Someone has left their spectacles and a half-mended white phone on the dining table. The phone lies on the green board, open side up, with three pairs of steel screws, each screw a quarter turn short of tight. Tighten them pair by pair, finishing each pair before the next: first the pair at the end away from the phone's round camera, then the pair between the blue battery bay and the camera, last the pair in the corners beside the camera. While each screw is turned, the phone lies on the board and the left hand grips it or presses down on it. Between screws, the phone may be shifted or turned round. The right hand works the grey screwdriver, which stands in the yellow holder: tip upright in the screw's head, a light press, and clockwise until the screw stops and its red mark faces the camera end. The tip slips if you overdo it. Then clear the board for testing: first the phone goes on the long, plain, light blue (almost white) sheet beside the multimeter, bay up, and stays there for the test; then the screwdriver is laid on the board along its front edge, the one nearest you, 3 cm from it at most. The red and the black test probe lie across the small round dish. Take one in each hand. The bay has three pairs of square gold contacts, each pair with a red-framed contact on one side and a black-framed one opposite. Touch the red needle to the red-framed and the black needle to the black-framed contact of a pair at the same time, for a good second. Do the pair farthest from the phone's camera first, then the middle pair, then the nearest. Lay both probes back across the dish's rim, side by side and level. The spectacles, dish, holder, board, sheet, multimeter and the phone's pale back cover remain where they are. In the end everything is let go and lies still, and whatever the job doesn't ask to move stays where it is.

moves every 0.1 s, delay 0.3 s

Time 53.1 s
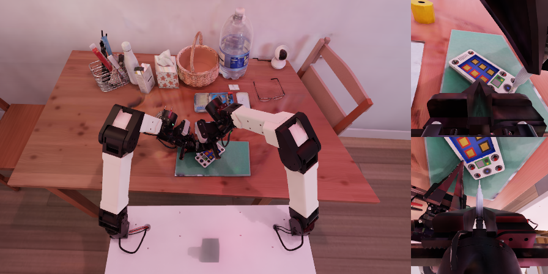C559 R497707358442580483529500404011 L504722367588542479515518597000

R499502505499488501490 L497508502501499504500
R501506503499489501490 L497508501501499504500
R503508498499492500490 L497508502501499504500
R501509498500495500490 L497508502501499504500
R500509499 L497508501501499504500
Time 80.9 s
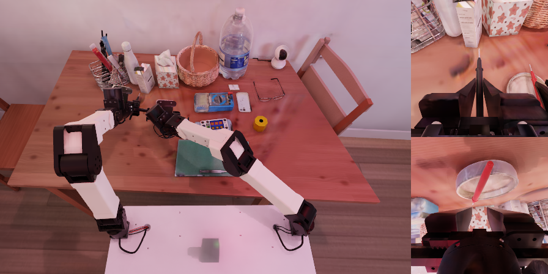C559 R463717407492563578401488500024 L432702413513567574401501516011

R499507500
R500505500
R500502499
hold
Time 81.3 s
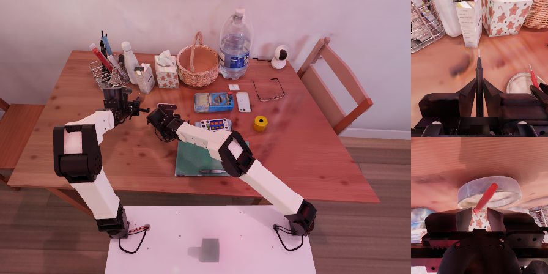C559 R463722407493563577401488500024 L432702413513567574401501516011

hold
hold
hold
hold
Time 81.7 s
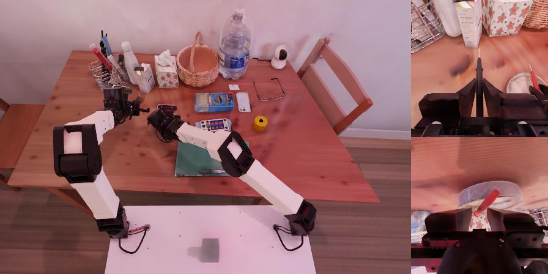C559 R463723407493563577401489500024 L432702413513567574401501516011

R500499500500500501492
R500499500500500501492
R499498500500500500495
R499498500
hold
R501503499
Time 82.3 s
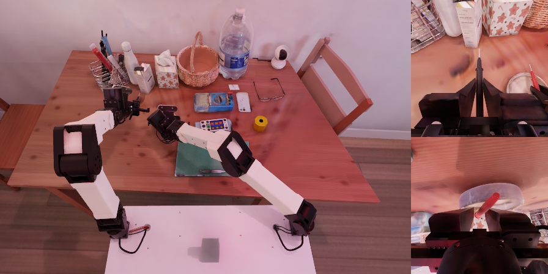C559 R463723407493563577401489500017 L432702413513567574401501516011

R500501500500500500483
R500501500500500500483
R500501500500500500489
R500500500500500500490
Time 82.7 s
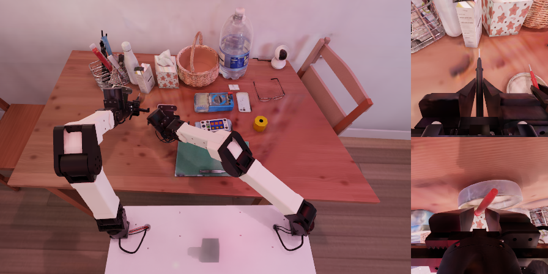C559 R463722407493563578401488500014 L432702413513567574401501516011

R500500500500500500490
R500494500
R500489500
R503483499
R507478499
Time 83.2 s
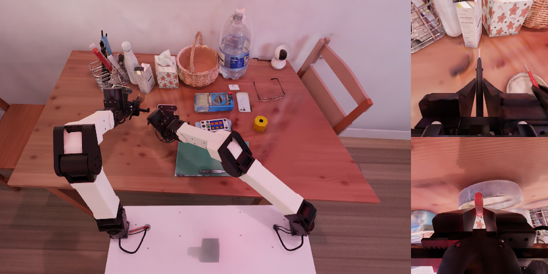C559 R463723407493563577401489500011 L432702413513567574401501516011

R512480499500500501490
R516485499499500502490
R523488498493499504490
R526487496488498506490
